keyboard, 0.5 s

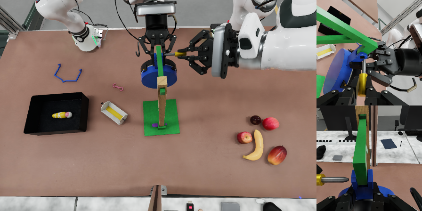R -6 464 331, 5 56 -83, -100 0 -6, 31. L 74 416 330, -77 51 38, -4 -63 77, 16. Camera 939, -1 94 33, 100 2 0

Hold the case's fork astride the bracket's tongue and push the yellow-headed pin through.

R> d1 w1 x31 L> a3 x16
